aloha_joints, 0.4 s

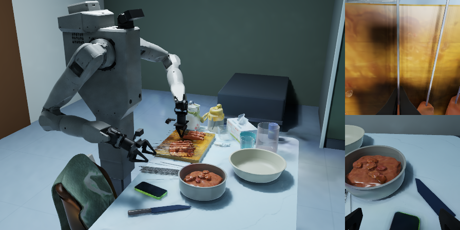R joints 41 -5 -18 129 -10 -20 11, 381 -349 189, 94 -1 -34, -1 -100 2, 89. L joints 40 65 -85 -117 -55 -28 62, 334 240 47, -1 1 -100, 3 100 0, 3. Camera 976 -1648 915, -33 88 -34, 94 35 0
[0.696, 1.129, -1.488, -2.042, -0.953, -0.496, 1.077, 0.03, 0.709, -0.082, -0.317, 2.250, -0.180, -0.347, 0.187, 0.99]

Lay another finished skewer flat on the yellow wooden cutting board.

[0.695, 1.123, -1.487, -2.031, -0.952, -0.502, 1.066, 0.20, 0.710, -0.081, -0.314, 2.245, -0.180, -0.341, 0.188, 0.99]
